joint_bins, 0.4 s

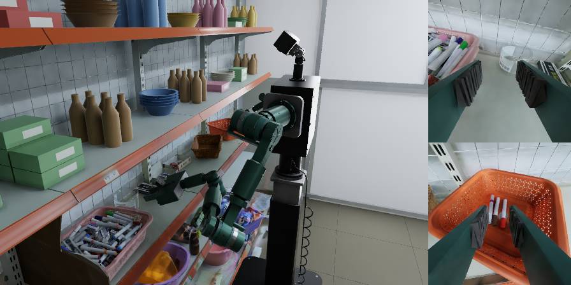R joints 104 -68 -27 -102 -147 -84 147, 459 -750 133, 81 -9 -58, -12 -99 -1, 28. L joints 81 52 -38 -118 34 78 -92, 453 415 125, 90 6 -43, 13 -98 14, 43. Camera -225 1396 779, 35 -87 -34, -93 -37 0

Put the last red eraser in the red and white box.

128 128 128 128 128 128 128 89 137 120 121 125 129 125 121 139
